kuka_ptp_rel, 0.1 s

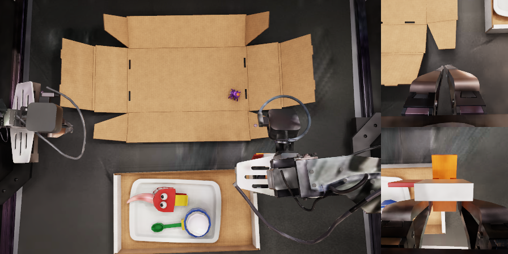R joints 7 -1 26 2 65 96, -46 -146 119, -5 0 -100, 0 -100 0, 30. L joints 27 -39 69 -15 37 35, 64 270 85, 0 -43 -90, -100 0 0, 0. Camera -10 5 717, 12 0 -99, 0 -100 0

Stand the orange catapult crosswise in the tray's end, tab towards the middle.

R: PTP_REL {A1 1.10, A2 0.68, A3 -0.79, A4 0.04, A5 0.03, A6 1.01}
R: GRIP(0.0)
